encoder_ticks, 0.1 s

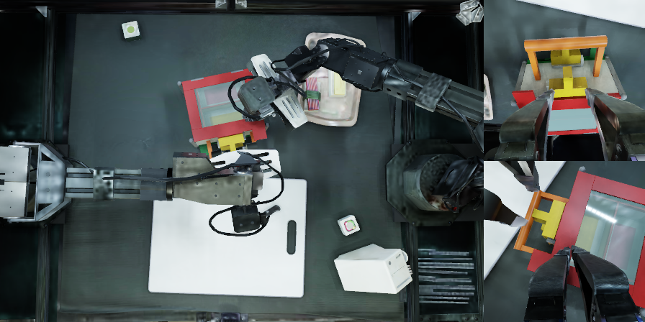R joints -35 8 17 48 54 -91, 135 -37 137, -35 57 -74, 85 52 0, 0. L joints -1 28 -20 15 85 75, 59 -8 133, 25 5 -97, -20 98 0, 32. Camera -4 -6 856, 7 -2 -100, 0 -100 2
1651,2143,2242,2598,2667,1016,0,2042,2366,1821,2222,3020,2902,32

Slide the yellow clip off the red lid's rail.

1651,2145,2244,2599,2666,1013,0,2048,2372,1847,2224,2988,2895,33
